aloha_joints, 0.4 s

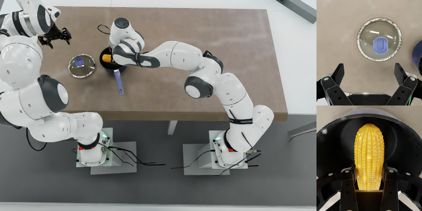R joints 46 52 14 -60 -3 127 152, 459 300 72, 4 29 -96, -99 11 0, 43. L joints 4 -18 10 -128 3 113 -2, 445 556 222, 0 0 -100, 30 -95 0, 87. Camera -227 22 1171, 33 0 -94, 2 -100 1
[0.067, -0.307, 0.169, -2.241, 0.050, 1.973, -0.037, 0.99, 0.801, 0.911, 0.239, -1.040, -0.060, 2.218, 2.649, 0.49]

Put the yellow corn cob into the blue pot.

[0.067, -0.307, 0.169, -2.241, 0.050, 1.973, -0.037, 1.00, 0.812, 0.966, 0.211, -1.062, -0.027, 2.308, 2.616, 0.04]
